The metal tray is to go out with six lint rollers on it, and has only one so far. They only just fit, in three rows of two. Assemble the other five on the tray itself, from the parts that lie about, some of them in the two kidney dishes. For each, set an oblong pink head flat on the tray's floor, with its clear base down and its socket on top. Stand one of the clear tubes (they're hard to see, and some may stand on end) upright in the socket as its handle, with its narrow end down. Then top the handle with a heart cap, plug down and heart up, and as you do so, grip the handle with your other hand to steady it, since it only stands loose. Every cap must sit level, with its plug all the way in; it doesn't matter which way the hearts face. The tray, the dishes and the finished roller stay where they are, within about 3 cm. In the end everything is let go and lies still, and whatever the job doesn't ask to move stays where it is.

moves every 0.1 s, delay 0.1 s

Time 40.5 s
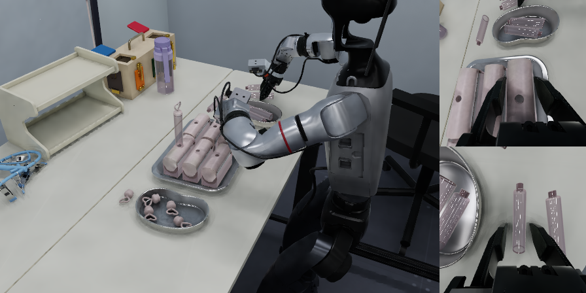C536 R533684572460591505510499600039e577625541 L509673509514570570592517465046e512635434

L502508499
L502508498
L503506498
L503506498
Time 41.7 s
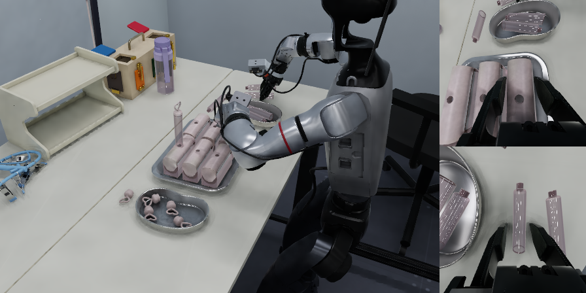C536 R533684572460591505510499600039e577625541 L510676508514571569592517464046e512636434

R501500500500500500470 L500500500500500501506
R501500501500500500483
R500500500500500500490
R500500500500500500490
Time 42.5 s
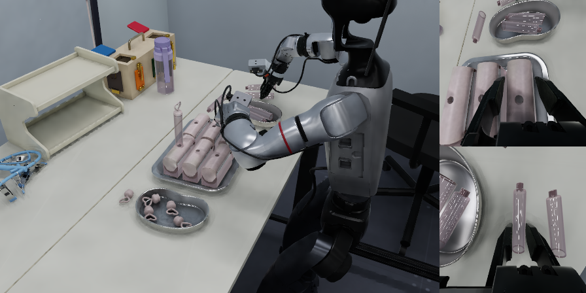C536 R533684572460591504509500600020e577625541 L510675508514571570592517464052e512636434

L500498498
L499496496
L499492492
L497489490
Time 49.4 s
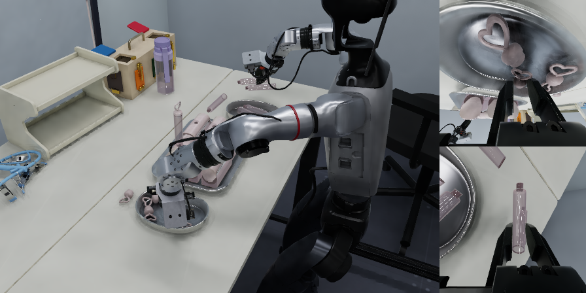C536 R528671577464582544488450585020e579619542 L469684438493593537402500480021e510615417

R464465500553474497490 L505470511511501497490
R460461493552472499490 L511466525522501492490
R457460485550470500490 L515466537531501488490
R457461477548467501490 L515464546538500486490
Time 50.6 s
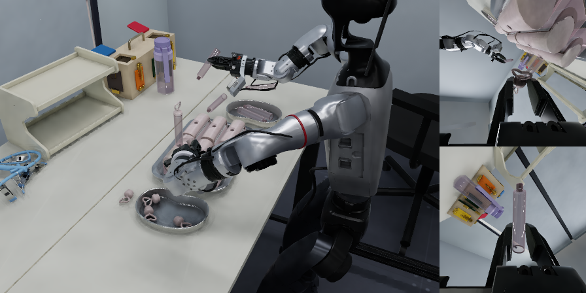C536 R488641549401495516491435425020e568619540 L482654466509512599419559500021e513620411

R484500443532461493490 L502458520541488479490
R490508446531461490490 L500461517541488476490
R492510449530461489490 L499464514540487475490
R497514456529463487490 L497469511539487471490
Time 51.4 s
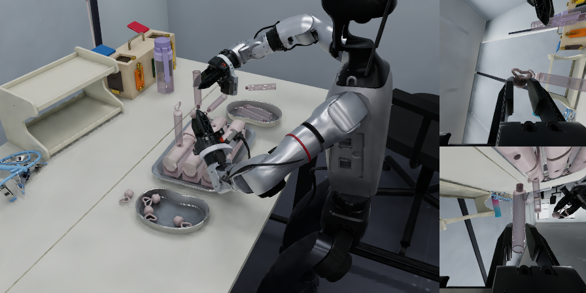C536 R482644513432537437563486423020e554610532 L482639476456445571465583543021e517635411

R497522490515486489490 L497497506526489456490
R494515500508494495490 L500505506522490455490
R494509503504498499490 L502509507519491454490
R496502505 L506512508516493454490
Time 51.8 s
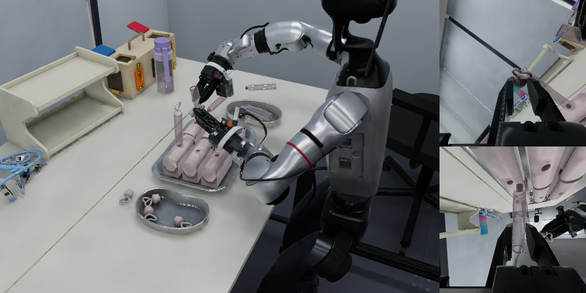C536 R482652508449555434574489434020e547612526 L481641478421462547501577564021e520643415

R498499503 L509513509514494455490e514527523
R499498501 L513515511513497456490e517528529
R498498501 L514515511512498457490
R498498501 L515514511513500459490
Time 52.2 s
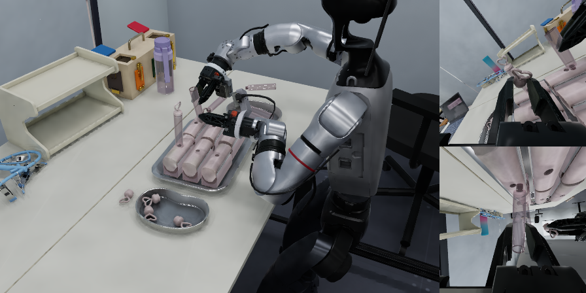C536 R481653509449556434574489433020e546613525 L486648483408505539535555576021e526652424

R498498501 L519515514514501459490
L519513512515503465490
R499498499 L520512513515504470490
L515508508512503480490
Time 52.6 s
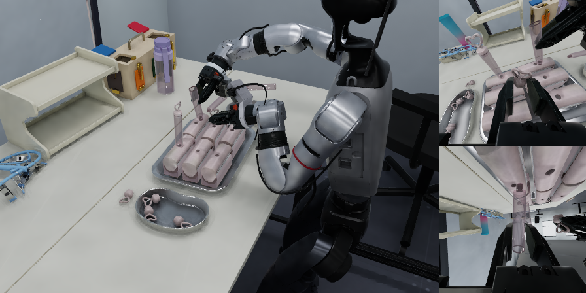C536 R481652509449556435574490433020e546613525 L493654489420541544555519581021e532658436

L513504508511503486490
L507500504506502494490
L505497503504502497490
L503496502503501499490
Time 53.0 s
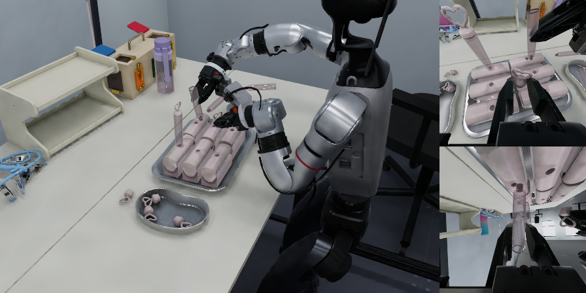C536 R481652509449556435574490433020e546613525 L496657491428549550558503581021e535659438

L503496502
L502495501
L502495501
L502496501
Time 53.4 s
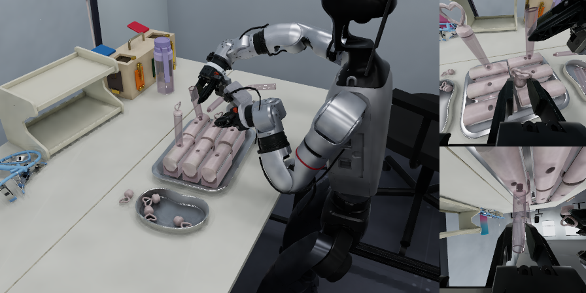C536 R481652509448555435574490434020e546613525 L496656491429549551559502581021e536659439

L501498501
hold
hold
hold
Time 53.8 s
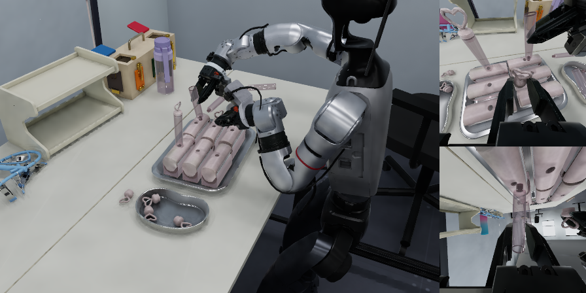C536 R481652509448555435574490434020e546613525 L496656491429548551559501581021e536659439

R499501500
R497502499501499502490
R495503500
R495505500
R496505501
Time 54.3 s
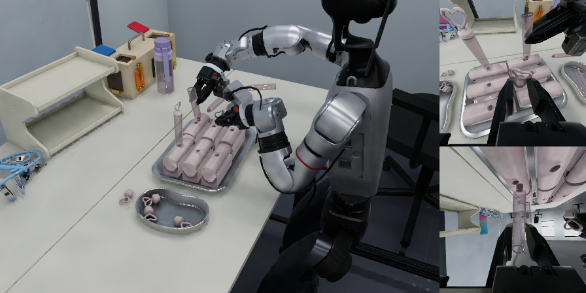C536 R480653508448555435575492434020e545614524 L496656491429548551559501581021e536659439

R497504502 Le495499495
R499504502 Le495498494
R499504501
R500504501 L501499502
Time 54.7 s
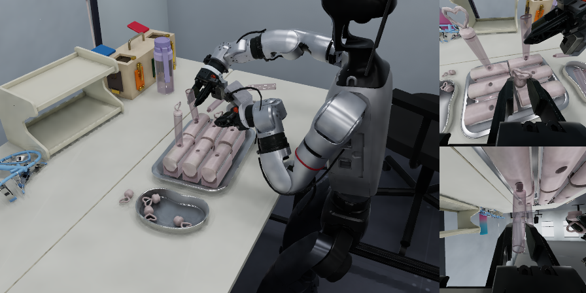C536 R478654508448555435575493434020e544616522 L496656491429548551559501581021e535659437

R500505502
R500504502
R500504502
R500503501 L498496507499506502490
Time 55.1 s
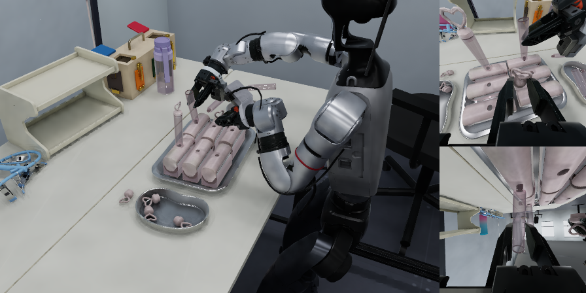C536 R478655508448555435575493434020e544618521 L496656491429548552559501581021e534658437

R501503501499501500490 L497492515499512503490
R501503501498501502490 L494485526496523504490
R503503501497500504490 L492481532493531504490
R503501501497500508490 L487477529490532500490e449448496
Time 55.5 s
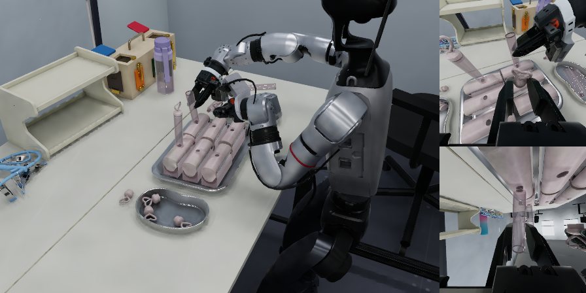C536 R478655508447554434575493434020e544618522 L495651498437545563573506568021e527653438

R505500502496500511490 L484478522488529495490e454438495
R506501499496499512490 L482478517491520490490
R506501498496499513490 L476479513493511488490
R504501498497499508490 L474487510497503491490
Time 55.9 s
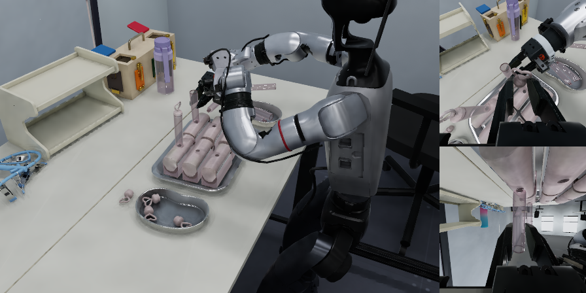C536 R480655509441544432575499434020e547619526 L490641507463556574592510539021e511633438

R502500498499499504490 L473498508498498493490
L483504507500498496490
L488502505
L494499502
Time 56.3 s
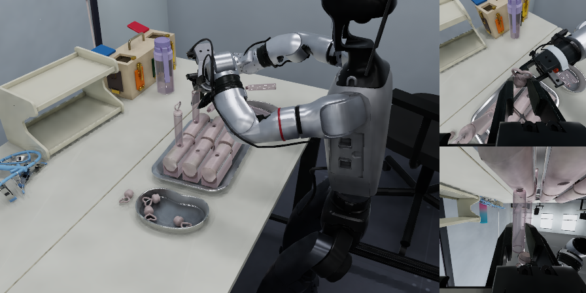C536 R481655509439540432575502434020e548620527 L483641510468562572593504537021e509625441

L496495501
L496494500
L496494500
L496494500
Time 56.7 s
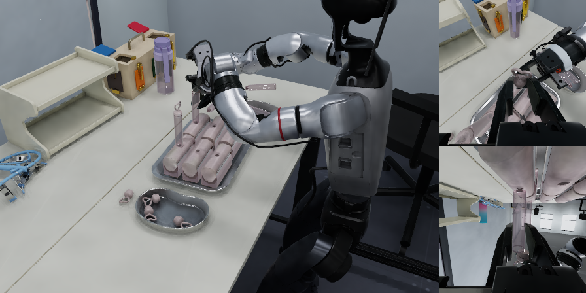C536 R481655509439540432575502434020e548620527 L483642510469562572593504537021e509625441

L496494500
L497494500
L497494500
L498496500
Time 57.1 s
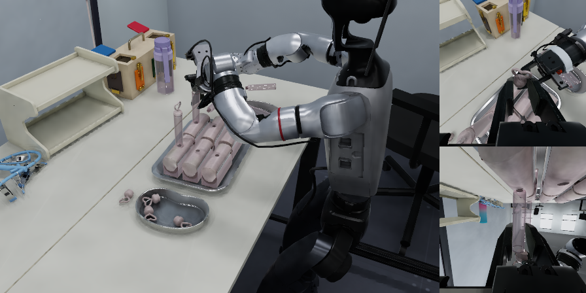C536 R481655509439540431575502434020e548620527 L482642510468561572592504538021e509625441

L499498500
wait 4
L499501501
L498503501500500499490
L498505501
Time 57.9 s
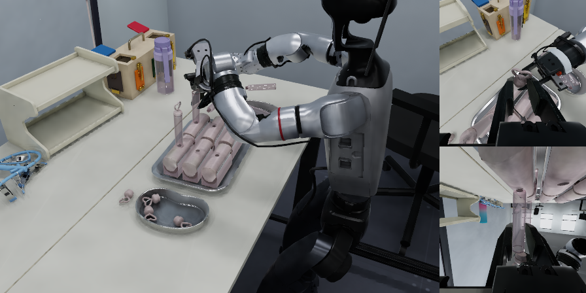C536 R481655509439540431575502434020e548620527 L482641510468560573592503538021e509625441

L500508502
L500508502
L501509501
L501510500
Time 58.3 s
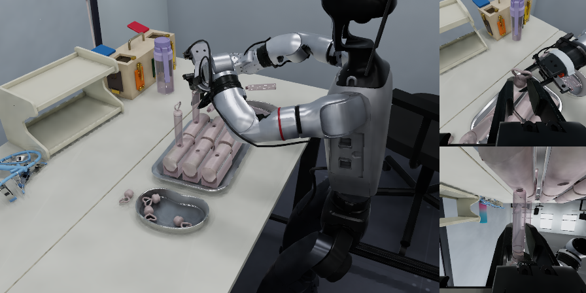C536 R481655509439540432575502434020e548620527 L481641511467560573592503539021e509625441

L502509501
L502508502
L501507502
L501507502501501500490
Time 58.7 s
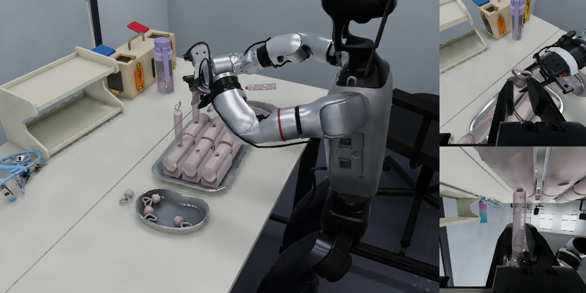C536 R481655509439540432575502434020e548620527 L481643511467560573592503539021e509626441

L501507502503501500490
L502506502508501502490
L502507500511500504490
R501501498 L502507498514500505490
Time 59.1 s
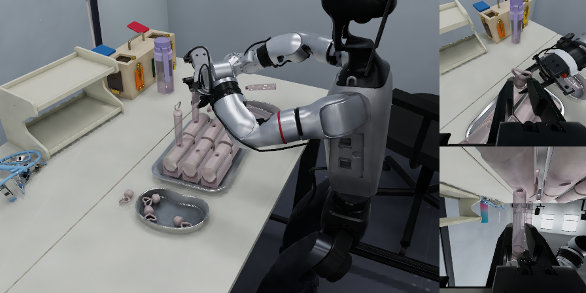C536 R480655510438540432574503433020e548620527 L481643512467553578592502538021e510628439

R501501498 L503506498515500505490
R501501498 L502507498508500503490
R501500498 L502506499
hold
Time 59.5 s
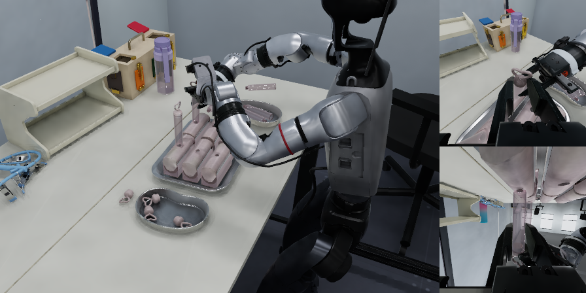C536 R481655509438539432575503434020e548620527 L481645512464540584592500539021e512636434

hold
L501502500
L501502500
L501502500
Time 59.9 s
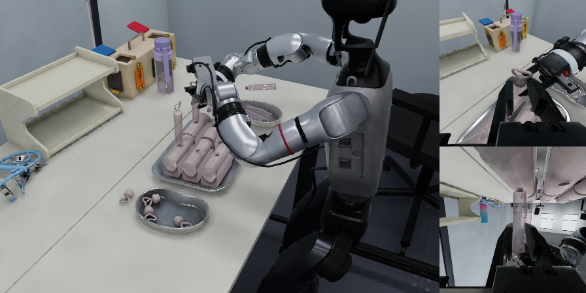C536 R481655509438539432575503433020e549620527 L481644512464540584592501539021e512636434

hold
hold
hold
R500500500500500500514 L501501500500501500515
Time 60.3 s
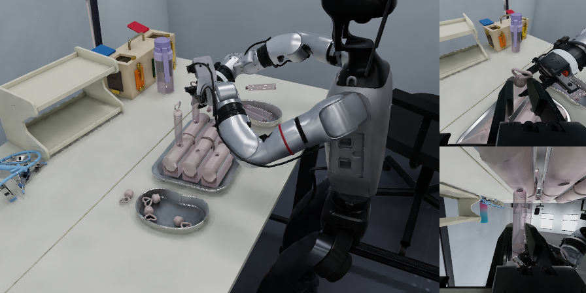C536 R481655509438539432575503433020e549620527 L481644512464539585592501539021e512636434

R500500500500500500514 L500501500500500500515
R499500501500500501510 L500501500500500500510
R498499502
R498498503
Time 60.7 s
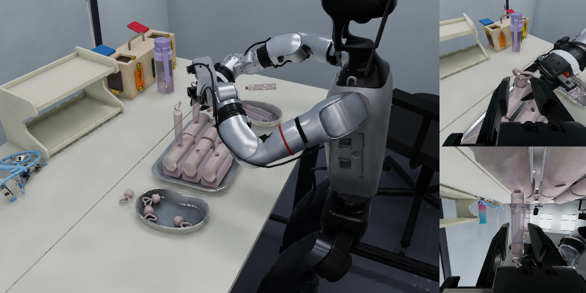C536 R481656509439540431576502435032e548620527 L481645512464540584592502539034e512636434

R499498502
R499499501
hold
hold
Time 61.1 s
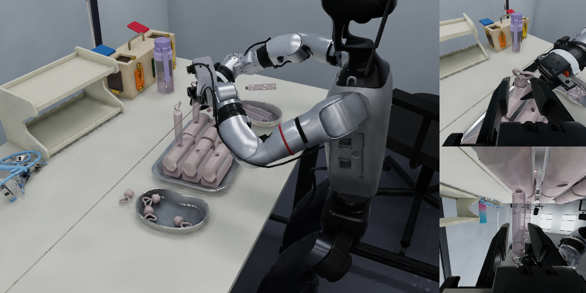C536 R481656509439540431575503434032e548620527 L481645512464539584592502539034e512636434

R502498503 L502498497
R505497505 L503497493
R511494511499501499500 L506492482499502503500
R515491514 L506488473498503506500
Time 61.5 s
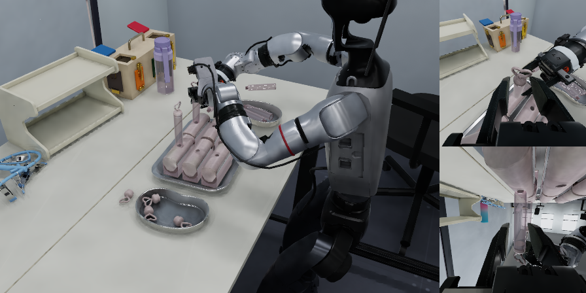C536 R482655511438539432574502433032e550619529 L482645510464539584592502538034e512636431

R518496527495514493500 L504483461494510522500
R519504532489527487500 L505481457490517534500
R522520530484538478500 L506481457487524546500
R522530528483543473500 L512485462484528548500
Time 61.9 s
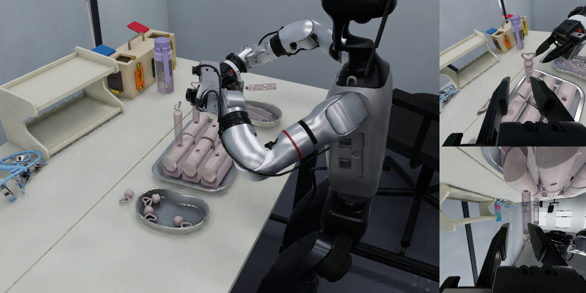C536 R488653524426540446556492418032e558613535 L481640495463537585591532526034e514631417

R529539521485543467500 L517492467482530548500
R536541515486541465500 L521499470480531547500
R546538509489536463500 L522512470477532545500
R552535504491533462500 L520521468473532544500
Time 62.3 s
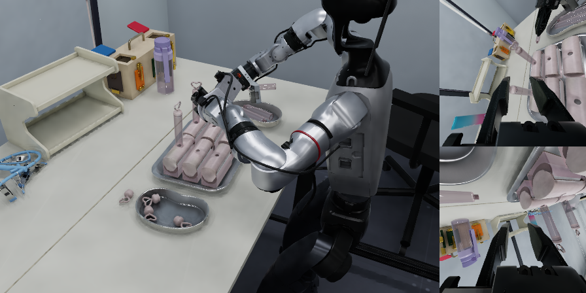C536 R498664534423561480499467406032e567607539 L486638482473538588561578485034e520622402

R559527501495527461500e519491503 L514534464468531542500
R563522499497523461500e518492502 L508543459464529540500
R562510499501517465500 L499550455461528534500
R560504501504514468500 L492551451459526530500e499502500
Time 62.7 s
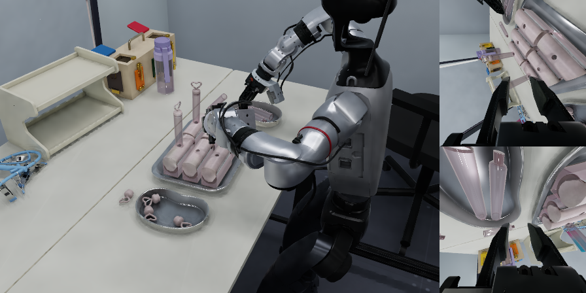C536 R517671538453588501452475416032e574603540 L492648470482559579503581441034e524617397

R553506506506510474500 L483548446458524524500
R545511507506507477500 L477542442457523521500
R526514504504503486500 L470532437458520517500
R512514501502500493500 L471529434459518512500
